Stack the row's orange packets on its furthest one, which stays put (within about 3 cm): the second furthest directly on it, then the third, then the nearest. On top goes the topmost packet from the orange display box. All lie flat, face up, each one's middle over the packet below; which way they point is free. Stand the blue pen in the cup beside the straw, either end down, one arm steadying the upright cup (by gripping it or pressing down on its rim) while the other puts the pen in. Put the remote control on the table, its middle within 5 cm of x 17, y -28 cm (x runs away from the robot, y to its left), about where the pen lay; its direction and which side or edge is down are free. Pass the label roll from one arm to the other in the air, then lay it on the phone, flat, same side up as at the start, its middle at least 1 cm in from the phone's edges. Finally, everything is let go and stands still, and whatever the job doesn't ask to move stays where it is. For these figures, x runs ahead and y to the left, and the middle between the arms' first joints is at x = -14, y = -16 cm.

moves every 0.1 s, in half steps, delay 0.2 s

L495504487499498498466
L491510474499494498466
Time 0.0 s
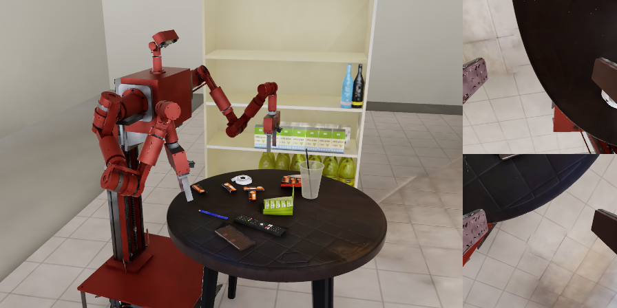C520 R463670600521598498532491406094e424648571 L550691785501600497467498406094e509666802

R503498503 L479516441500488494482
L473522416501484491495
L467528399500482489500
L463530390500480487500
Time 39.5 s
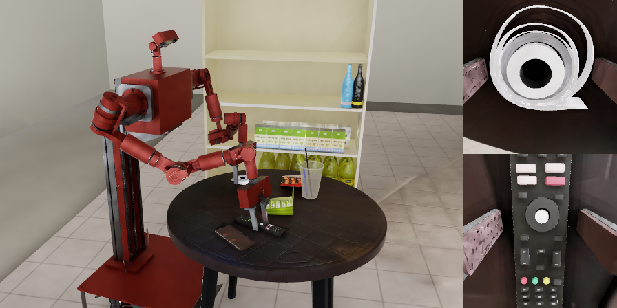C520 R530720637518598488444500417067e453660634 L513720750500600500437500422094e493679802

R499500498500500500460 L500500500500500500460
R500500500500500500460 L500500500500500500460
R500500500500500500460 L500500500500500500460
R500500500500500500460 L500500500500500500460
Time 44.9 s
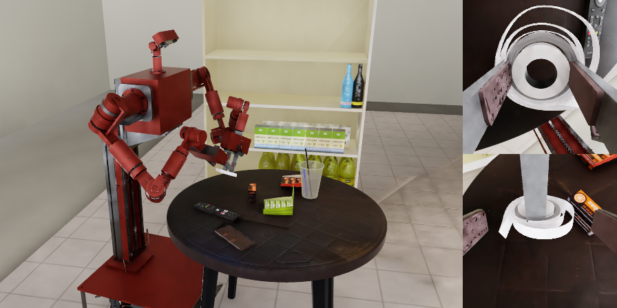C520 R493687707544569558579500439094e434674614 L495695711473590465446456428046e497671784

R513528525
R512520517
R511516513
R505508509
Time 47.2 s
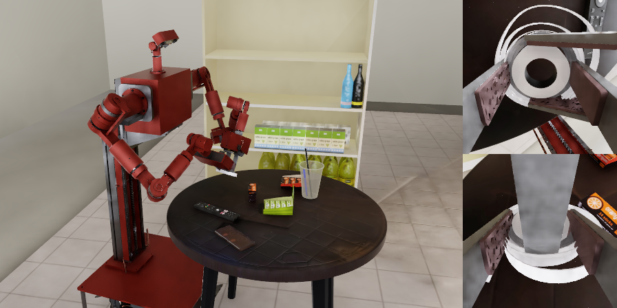C520 R497695713544568558580499440046e433676619 L495695711473590465446456428059e498670785

L504486505e538482525
L511474513
R492494488 L524458527
R484490478 L539446544
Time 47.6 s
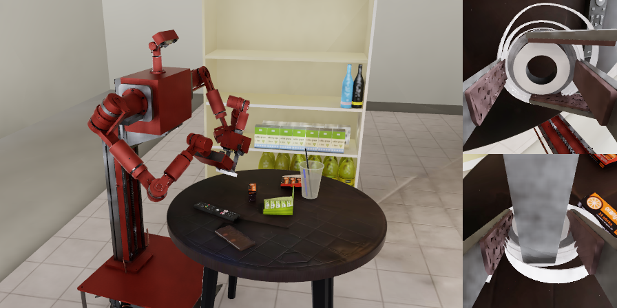C520 R497695713544568558580499440046e433676618 L496693712473590465445456429057e503668788

R481488445501502497490 L564472560e550474557
R478484414505504496490 L579502574e543484580
R498496392508510493490 L571508568
R517508380509512490490 L560508557
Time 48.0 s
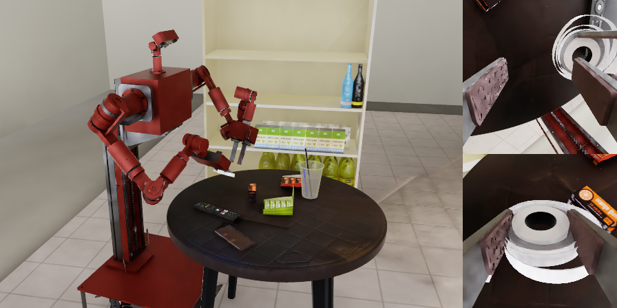C520 R493692702546567558579499438046e426676609 L509687725473590465445456429057e510664794

R521508378511512490490 L540504537
R521510374509514490490e395492429 L522502522
R520510376511514490490e397486441 L510500509
R519510379511512490490
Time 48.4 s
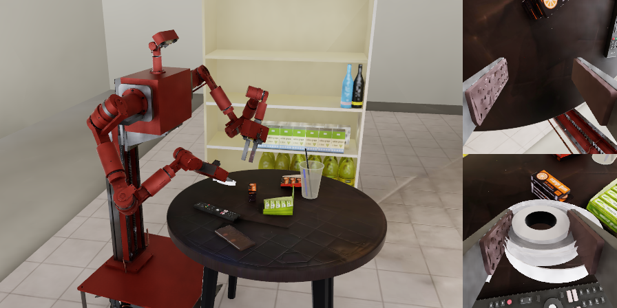C520 R497692677557558559573497432046e408675591 L518689734473590466445456429057e513663803

R519510379511512488490
R519508379511514490490
R519512379512514492490
R518514381511512490490
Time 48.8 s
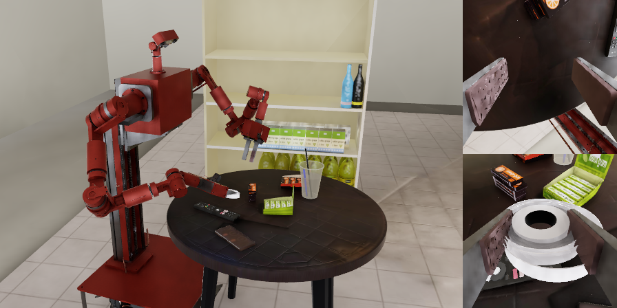C520 R501694651566547558567497426046e390671582 L518689734473590466445456428057e513663804

R515532387513514489490
R515550393513514489490
R511556416512512492490
R507554442513510493490
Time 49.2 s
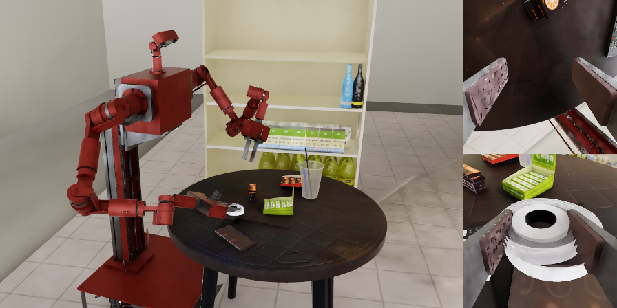C520 R505701626576536554559497420046e381670582 L518688734473590466445456428057e514662804

R503540465507506495490
R502522482505502496490
R501508491
hold
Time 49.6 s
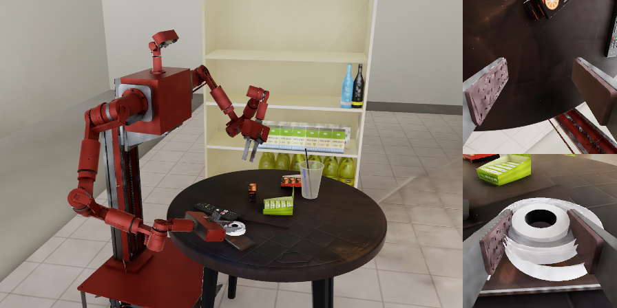C520 R506710617579530553556498417046e380674588 L518688734473590465445456428057e514662804

hold
hold
R502512499
R502526499
R502526499
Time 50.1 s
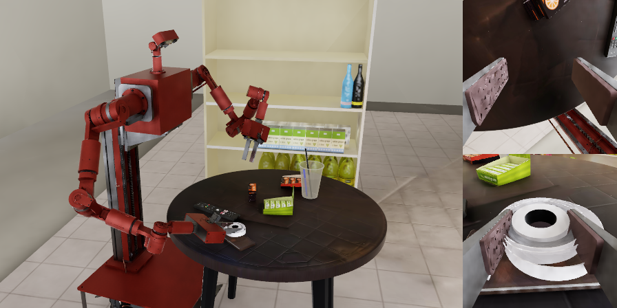C520 R506711616580529553556499417046e380675589 L518688734473590465446456428057e514662804

R500520500
R500510500
hold
hold
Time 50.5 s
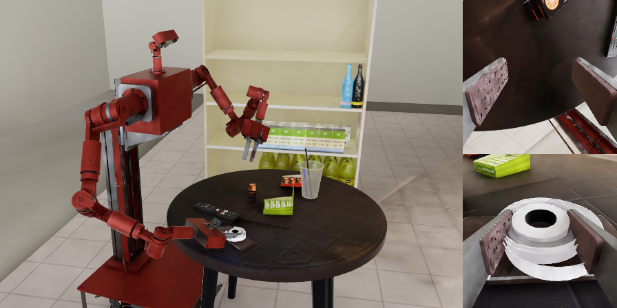C520 R506716616580530553556499417046e382677591 L518688734473590465446456428057e514662804

hold
R500498500500500500540
R500498500500500500540
R500500500500500500540
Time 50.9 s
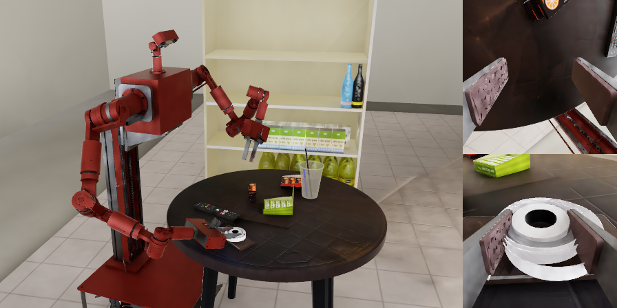C520 R506716616580530553556499417053e382677591 L518688734473590465446456428057e514662804

R500500500500500500521
R500486500
R500474500
R488450491
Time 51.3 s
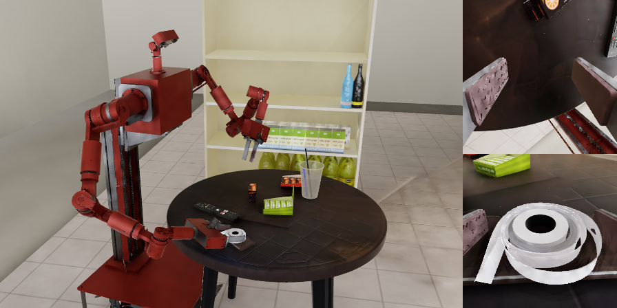C520 R506715617579530553556499417094e381676590 L518688734473590465446456428057e514662804

R476428485
R464438475
R458452470
R469468479
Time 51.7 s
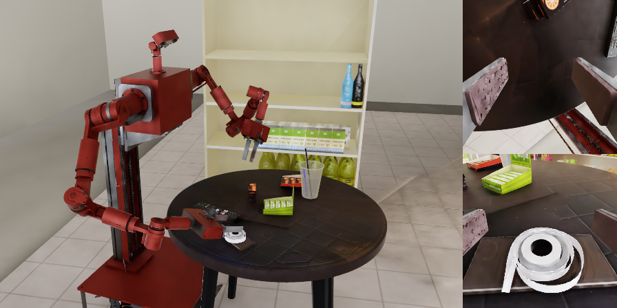C520 R502701614579529554556499417094e376672585 L518688734473590465446456428057e514662804

R480482484
R489492493
hold
hold
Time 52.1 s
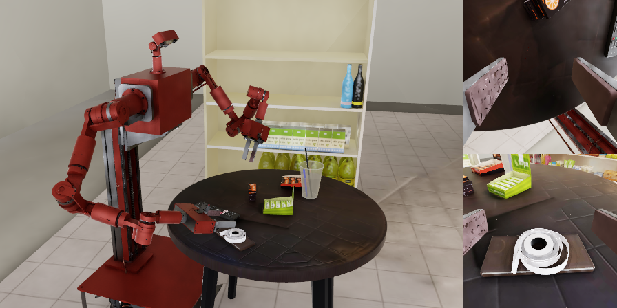C520 R497697610580530553555499417094e370668582 L518688734473590466446456428057e514662804

hold
hold
hold
hold
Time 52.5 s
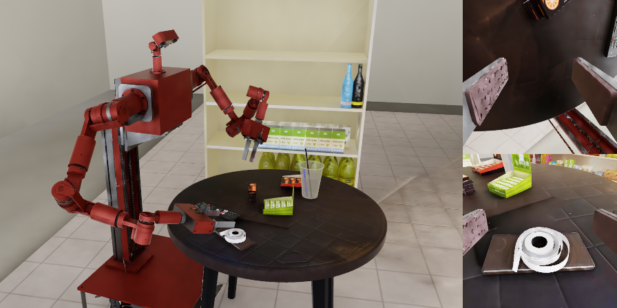C520 R497697610580530553555499417094e370667582 L518688734473590466446456428057e514662804

hold
hold
hold
hold
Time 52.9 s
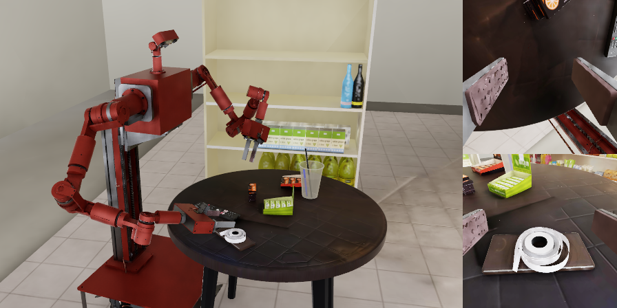C520 R497697610580530553555499417094e370667582 L518688734473590466446456428057e514662804

hold
hold
hold
hold
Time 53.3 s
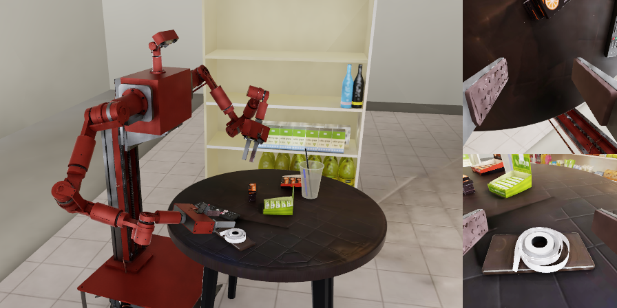C520 R497697610580530553555499417094e370667582 L518688734473590466446456428057e514662804

done
